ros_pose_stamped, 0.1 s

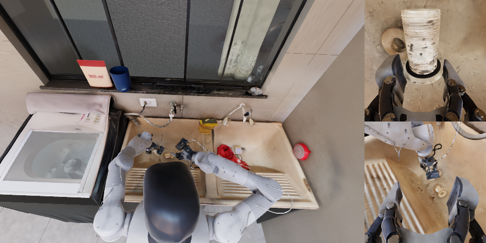R 419 -3 392, 51 79 -34, 84 -54 0, 77. L 585 209 52, 16 -11 -98, -89 42 -19, 60. Camera -86 -35 1292, 63 -1 -78, 3 -100 3
right_pose: {position: {x: 0.4186, y: -0.0035, z: 0.3922}, orientation: {x: -0.720, y: -0.392, z: -0.502, w: 0.275}}
right_gripper: {position: 0.0766}
left_pose: {position: {x: 0.5854, y: 0.2086, z: 0.0518}, orientation: {x: -0.532, y: 0.841, z: -0.089, w: 0.040}}
left_gripper: {position: 0.0602}

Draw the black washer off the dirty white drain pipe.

right_pose: {position: {x: 0.4209, y: 0.0000, z: 0.3931}, orientation: {x: -0.716, y: -0.389, z: -0.508, w: 0.280}}
right_gripper: {position: 0.0758}
left_pose: {position: {x: 0.5834, y: 0.1990, z: 0.0885}, orientation: {x: -0.533, y: 0.837, z: -0.119, w: 0.013}}
left_gripper: {position: 0.0405}
